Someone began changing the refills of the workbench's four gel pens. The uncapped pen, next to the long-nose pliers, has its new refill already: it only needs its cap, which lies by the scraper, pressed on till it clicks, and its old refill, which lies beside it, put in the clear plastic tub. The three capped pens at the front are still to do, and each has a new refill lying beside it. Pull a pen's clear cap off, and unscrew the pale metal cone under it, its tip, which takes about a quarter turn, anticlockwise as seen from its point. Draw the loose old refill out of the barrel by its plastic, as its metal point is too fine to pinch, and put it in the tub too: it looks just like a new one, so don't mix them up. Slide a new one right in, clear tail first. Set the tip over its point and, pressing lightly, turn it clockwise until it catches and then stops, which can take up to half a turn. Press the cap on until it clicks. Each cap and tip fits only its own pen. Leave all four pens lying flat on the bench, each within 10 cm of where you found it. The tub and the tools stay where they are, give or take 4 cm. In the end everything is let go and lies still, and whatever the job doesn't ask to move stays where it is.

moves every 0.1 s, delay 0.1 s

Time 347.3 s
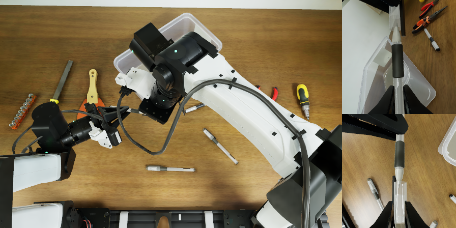C569 R489642304472596497542515589013 L473652311585516550522576438009

R498500500
hold
hold
hold
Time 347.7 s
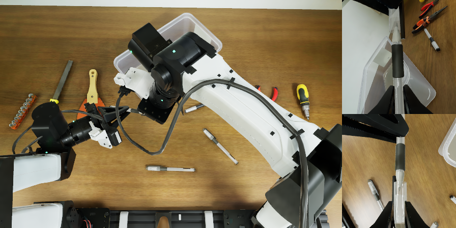C569 R488642304471596498542515589013 L473652311585516550522576438009

hold
R499501501
R498502501
R497502501
R497502501
R498501501
hold
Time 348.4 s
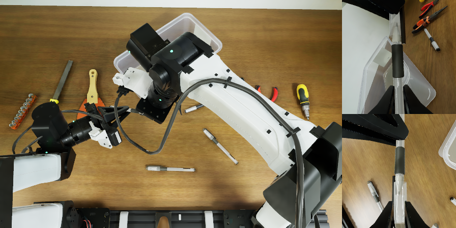C569 R487643304471596497542515589012 L473652311585516550522576438009

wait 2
R497501501
R494503502
R492505502
R493505502
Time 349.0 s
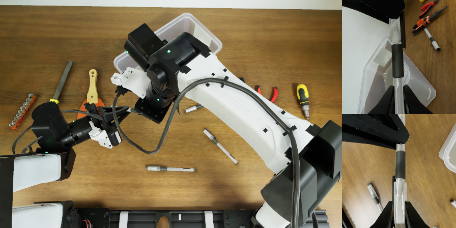C569 R486643305471596498542515589012 L473652311585516550522576438009

R496503501
R498502501
R495502500499500501490 L504498496501503499492
R492503500499499502490 L507495493501506498492
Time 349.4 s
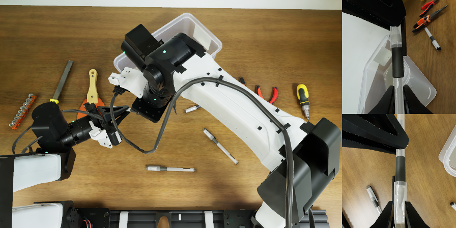C569 R485644305472596498543515589012 L473652311585516550522576439009

R493503500 L507496493501506498492
R491504499 L509494490501508498492
R492503499499498502490 L510494489501508497492
R490503499499498503490 L512492488502510497492
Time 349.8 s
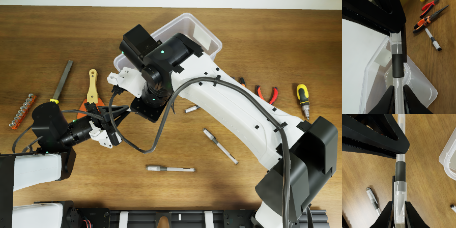C569 R484645306471596498542515589012 L473652311585515550522576439009

R488504498499498503490 L514491486502511497492
R487506498498498504490 L516491483501513497492
R485506498498497504490 L518489481502515496492
R485506497498497504490 L518489481502515496492
